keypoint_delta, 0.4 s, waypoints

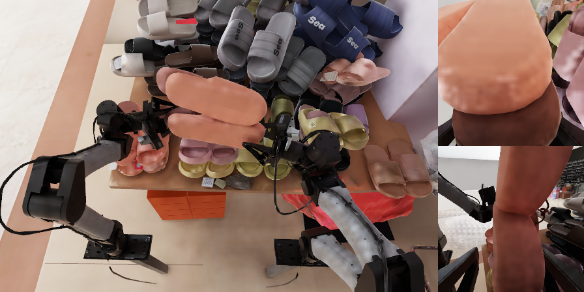R 82 569 375, -92 -8 37, 37 3 93, 63. L -133 601 474, 99 -7 14, 8 99 -7, 69. Camera 881, -1 86 52, 100 1 0

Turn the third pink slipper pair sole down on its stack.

R496492501525500559478495443 L500500500496461502502539497
